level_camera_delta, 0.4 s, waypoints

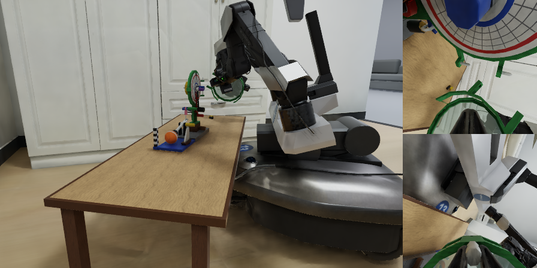R 195 113 1284, 6 31 -95, 40 -88 -26, 14. L 73 77 1192, -30 31 90, -33 -92 21, 0. Camera 600, 0 25 97, 100 0 0

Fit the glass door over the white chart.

R498472473485513474486 L500500500500500500500
